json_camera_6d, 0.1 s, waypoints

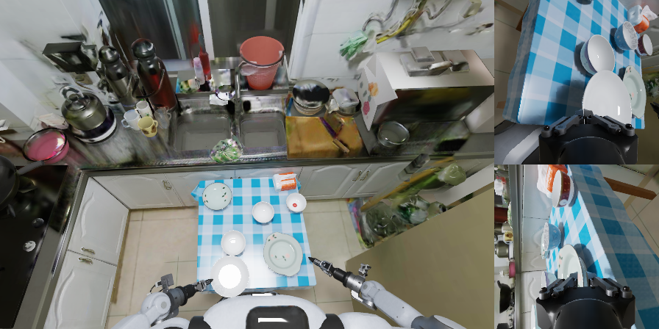R 304 452 1253, -74 -26 62, 38 61 70, 16. L -157 510 1155, 55 4 83, 76 -45 -48, 2. Camera 1363, 1 -49 -87
{"right": {"position": [0.304, 0.452, 1.253], "rotation": [0.562, -0.750, 0.349, 0.377, 0.607, 0.699], "gripper": 0.016}, "left": {"position": [-0.157, 0.510, 1.155], "rotation": [-0.354, -0.893, 0.278, 0.756, -0.448, -0.477], "gripper": 0.002}}

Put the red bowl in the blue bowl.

{"right": {"position": [0.304, 0.413, 1.252], "rotation": [0.559, -0.754, 0.344, 0.386, 0.604, 0.697], "gripper": 0.017}, "left": {"position": [-0.118, 0.499, 1.157], "rotation": [-0.355, -0.894, 0.276, 0.746, -0.448, -0.493], "gripper": 0.000}}
